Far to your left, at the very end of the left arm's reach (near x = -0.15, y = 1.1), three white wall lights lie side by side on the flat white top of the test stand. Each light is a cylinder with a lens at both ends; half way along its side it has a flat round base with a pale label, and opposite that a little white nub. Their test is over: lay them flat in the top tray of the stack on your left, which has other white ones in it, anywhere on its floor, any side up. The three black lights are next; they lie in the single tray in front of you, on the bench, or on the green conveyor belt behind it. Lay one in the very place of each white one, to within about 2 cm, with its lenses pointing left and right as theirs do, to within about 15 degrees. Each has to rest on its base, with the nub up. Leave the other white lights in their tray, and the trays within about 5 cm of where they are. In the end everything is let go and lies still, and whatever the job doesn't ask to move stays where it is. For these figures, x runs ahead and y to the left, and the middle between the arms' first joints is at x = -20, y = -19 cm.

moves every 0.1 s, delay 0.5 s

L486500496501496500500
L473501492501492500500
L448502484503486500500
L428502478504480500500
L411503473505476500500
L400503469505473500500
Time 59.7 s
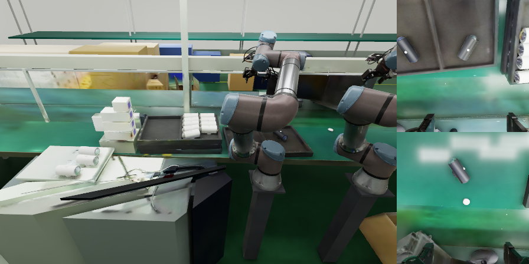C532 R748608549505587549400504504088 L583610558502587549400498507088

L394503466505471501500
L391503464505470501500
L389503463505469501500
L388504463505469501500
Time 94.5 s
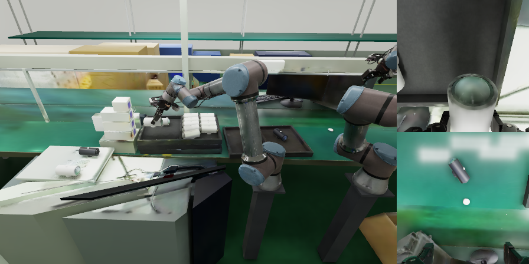C532 R748608549505587549400504504088 L431666543443582499501500400052

L501523504
L501516502
L501510501
L501506500
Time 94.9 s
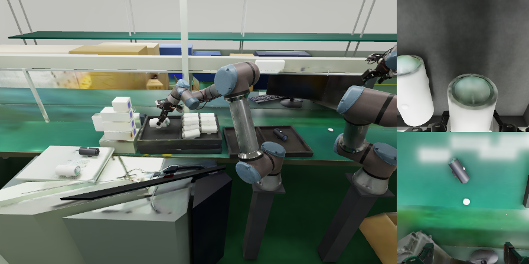C532 R748608549505587549400504504088 L434678558443582498503500400052

L501503500
hold
hold
hold
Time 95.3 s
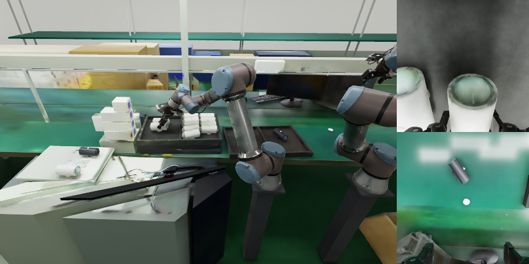C532 R748608549505587549400504504088 L434685560443582498504500400052

hold
hold
L500500500500500500516
L500500500500500500516
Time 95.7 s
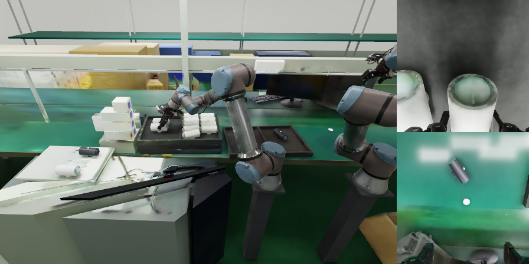C532 R748608549505587549400504504088 L434686560443582498504500400052

L500500500500500500516
L500500500500500500516
L500500500500500500512
hold
hold
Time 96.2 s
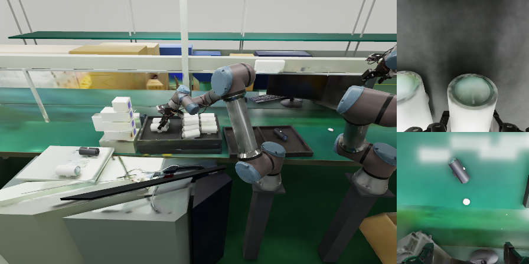C532 R748608549505587549400504504088 L434686560443582498504500400052

hold
hold
hold
hold
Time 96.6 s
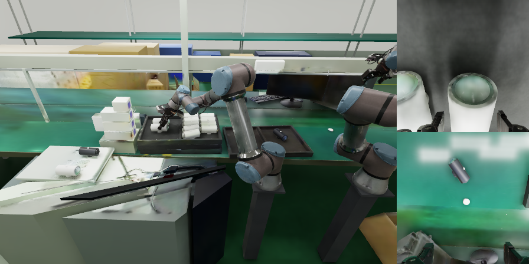C532 R748608549505587549400504504088 L434686560443582498504500400068

hold
L501485500
L503471500
L519452501500502500506
L534437502500504501506
L560443503500508501506
L582453503500511500506
L599467503500514500500
L609477503500516500500
L614486503500517500500
L616491503500518500500
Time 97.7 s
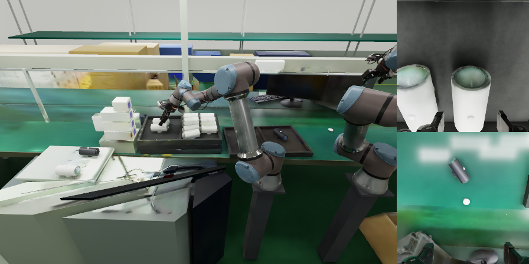C532 R748608549505587549400504504088 L438677560443582499502500400071

L617496502500518500500
L617499502500519500500
L617502502500519500500
L617505502500520500500
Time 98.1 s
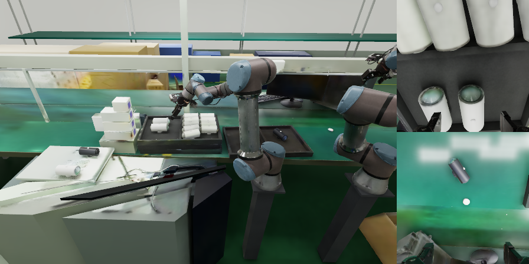C532 R748608549505587549400504504088 L460668561443582505491500400075

L617508502500520500500
L617510502500520500500
L617512502500520500500
L617513501500520500500
